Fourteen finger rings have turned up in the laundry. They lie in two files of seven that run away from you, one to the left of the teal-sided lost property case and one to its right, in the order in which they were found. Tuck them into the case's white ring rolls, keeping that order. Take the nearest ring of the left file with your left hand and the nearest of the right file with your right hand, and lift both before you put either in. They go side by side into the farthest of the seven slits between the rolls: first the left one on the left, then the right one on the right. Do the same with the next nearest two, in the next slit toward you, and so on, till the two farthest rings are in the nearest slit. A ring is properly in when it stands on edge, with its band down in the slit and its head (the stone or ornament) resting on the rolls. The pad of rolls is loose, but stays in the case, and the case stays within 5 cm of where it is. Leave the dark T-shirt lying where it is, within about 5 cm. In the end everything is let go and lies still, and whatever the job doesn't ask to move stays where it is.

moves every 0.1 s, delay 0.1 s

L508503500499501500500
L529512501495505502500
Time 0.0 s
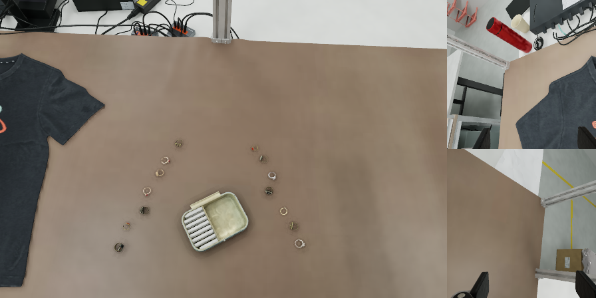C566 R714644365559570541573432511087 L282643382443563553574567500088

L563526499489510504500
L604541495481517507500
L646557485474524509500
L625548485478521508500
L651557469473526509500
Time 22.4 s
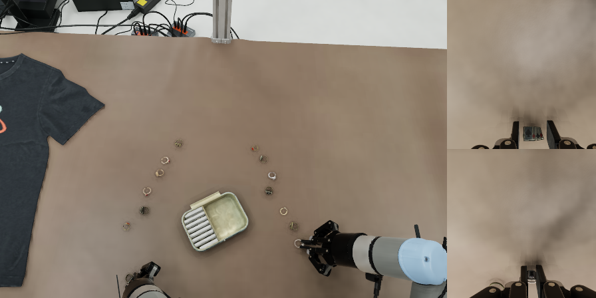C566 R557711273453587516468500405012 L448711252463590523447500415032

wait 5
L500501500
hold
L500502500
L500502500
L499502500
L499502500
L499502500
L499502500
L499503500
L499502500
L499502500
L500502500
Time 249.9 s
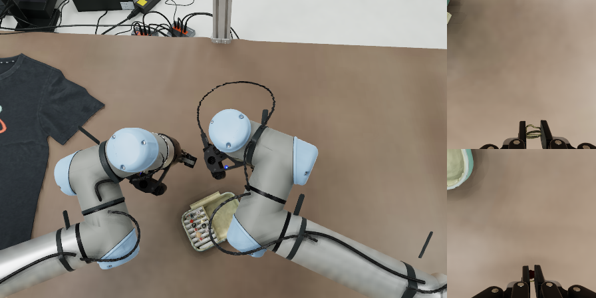C566 R525693325524594523469485594009 L476691328516592535409500542019

R494469456506517516491 L511471458
R495477465506517516491 L509480466
R495484471506518515491 L508488471
R495489474506518515491 L507493474
R495493475505518515491 L507497475
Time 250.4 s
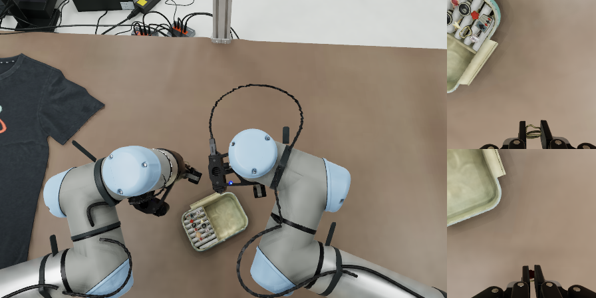C566 R524686314513596526489476596009 L479684317516592535409500542019

R495495476505519514491 L507500476
R495498476505519514491 L506504476499498500490
R495500477505519514491 L506506476497496499490
R495502477505519514491 L506508476492489498490
R495504477505519514491 L506509476487484497490
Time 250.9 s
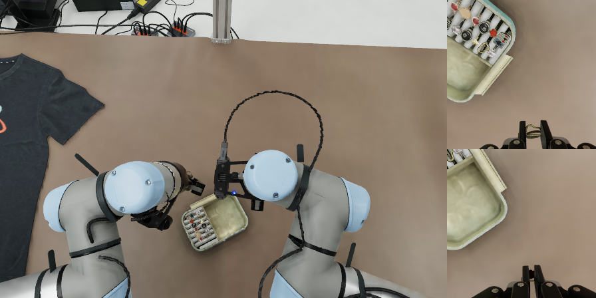C566 R523685307505596529512471595009 L481684310515593534408501540019

R495505477505519514491 L507510476483479496490
R495505477505519514491 L508510476481476495490
R495505478505518514491 L507510477480475495490
R495505478506518515491 L507510478479474495490
R495505478506518515491 L507509478479474495490
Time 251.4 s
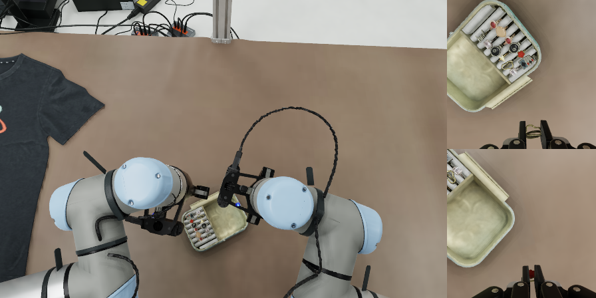C566 R523687300498594534535469589009 L482687303514597519402511517019

R495505478506518515491 L507509478478474495490
R495505478506517516491 L507509478478474496490
R495505478507517516491 L507509477478474496490
R495505478507516516491 L507509477478474496490
R495505478507516517491 L508509477477475497490
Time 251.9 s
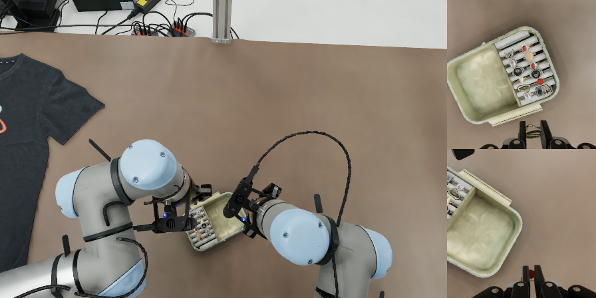C566 R522689294490591541555471578009 L484690297516599501402516487018

R495505478508516517491 L508509477476475497490
R495504478508515518491 L508509478476476497490
R496504478508514518491 L508508478475477498490
R496504478508513518491 L508508478475478499490
R496503483506510514491 L506506483480484499490
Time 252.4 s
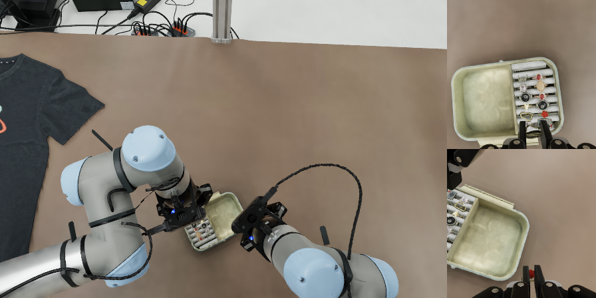C566 R521691288481584551571476566009 L486693290521596481409512460018

R497503484506509514491 L506505484480486499490
R497504485506508513491 L505505485480488499490
R497504486506507512491 L505505486481490499490
R497504486506507512491 L505505486481492499490
R497503486505506511491 L505504487481494498490
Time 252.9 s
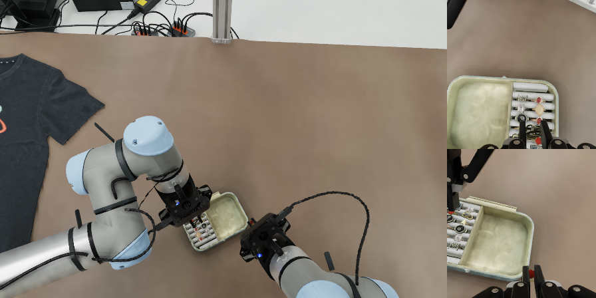C566 R520692284475578558580483558009 L488695285526590465416503446018

R497503487505506511491 L505504487482495498490
R498503488505505510491 L505503489484497498490
R498503489504505509491 L504503490486499497490
R498503490504504509491 L504502491487501496490
R498502491504504508491 L504502491489502495490
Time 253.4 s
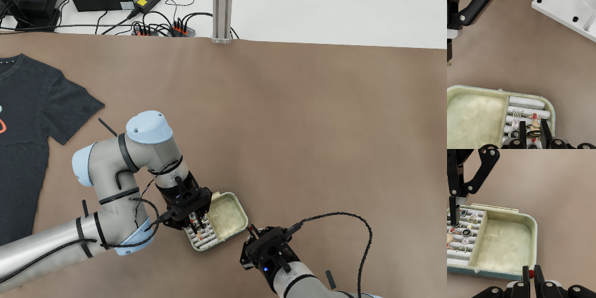C566 R520693280471572563584488552009 L489696281529582451418496443018

R498502492503503507491 L504502492490503495490
R498502492503503507491 L504502493491503495490
R498502493503502506491 L503502493492503495490
R498502494502502505491 L503501495493503496490
R498502494502502505491 L503501495495503496490
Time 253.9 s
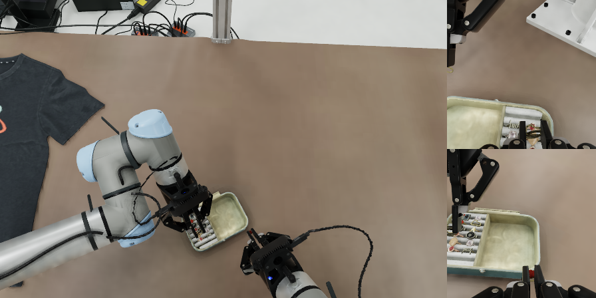C566 R520693278468567566587493550009 L489697279532575442416494446018

R498501495502502504491 L502501496496503496490
R498501495502501504491 L502501496497503496490
R498501495502501504491 L502501496497503496490
R498501495502501504491 L503501496497504496490
R499501495502501504491 L503501496497504496490
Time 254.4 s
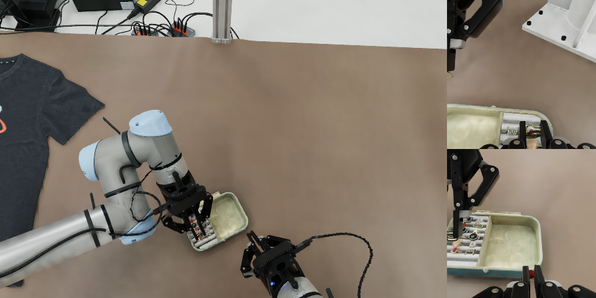C566 R519693277466565568588495548009 L490697278533571438414496449018

R499501495502501504491 L503501496497504496490
R499501495502501504491 L503501496497504496490
R498501495502501504491 L502501496497503496490
R498501495502501504491 L502501496497503496490
R498502495502502504491 L502501496497503495490
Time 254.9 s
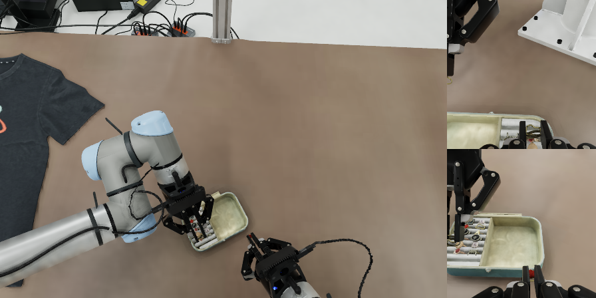C566 R519694276464562570588498547009 L490698276533568435412498452018

R498501496501501503491 L502501497498503496490
R498501497 L502500498499502497490
R498500497 L502500499
R498500498
R498500498
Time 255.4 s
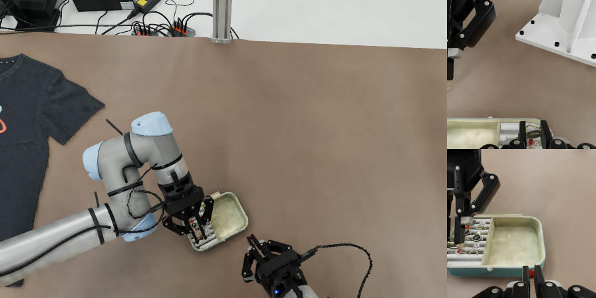C566 R519694275463560571589499546009 L490698276534566433411500454018

R498500499
hold
hold
hold
hold
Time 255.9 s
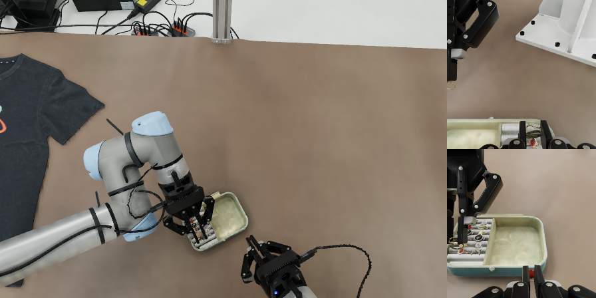C566 R519694275463560571589500546009 L491698276534566433411500455018

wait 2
L500501499
L500501498
L501502497
L501502497
L501502497
L501502497
L501503497
L501503497
L501503497
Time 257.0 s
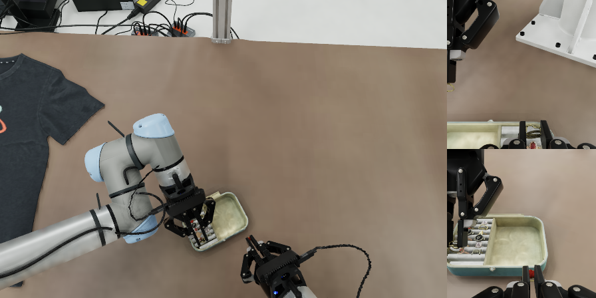C566 R519694275463560571589500546009 L491699275534566433411500455018

L501503497
L501502497
L501502497
L501502497499501500490
L501502497
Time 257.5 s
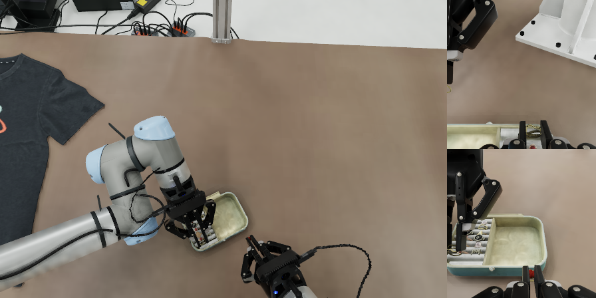C566 R519694275463560571589500546009 L491699274534566433411500455018

L501503498
L501503499
L501504499
L501504500
L500504500
